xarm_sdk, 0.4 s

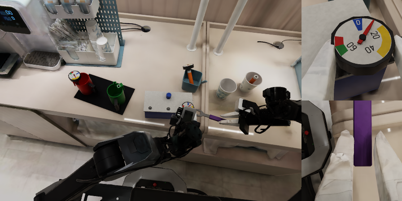R 346 -227 107, 15 70 -70, 97 -23 -1, 16. L 373 -88 107, 92 -21 -33, -22 -97 0, 50. Camera 69 30 762, 45 4 -89, 10 -100 0
right.set_servo_cartesian([346.3, -227.0, 107.3, -178.9, -45.7, 76.1])
right.set_gripper_position(138)
left.set_servo_cartesian([372.5, -88.0, 106.9, 179.8, -70.4, -12.8])
left.set_gripper_position(431)

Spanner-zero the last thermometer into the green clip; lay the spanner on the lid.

right.set_servo_cartesian([346.4, -227.0, 107.2, -178.9, -45.7, 76.1])
right.set_gripper_position(0)
left.set_servo_cartesian([374.6, -87.1, 107.9, 179.7, -70.4, -12.7])
left.set_gripper_position(72)
